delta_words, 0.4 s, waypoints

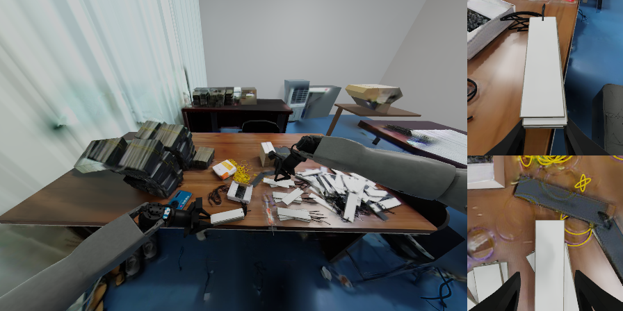R 218 467 479, -42 90 9, 31 5 95, 49. L -95 519 276, 82 54 19, 22 1 -97, 35. Base. Camera 534, 0 58 82, 100 0 0

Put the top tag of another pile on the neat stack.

R right 10 down 35 away 2 tipaway 0 open 1 L right 0 tipaway 0 close 7
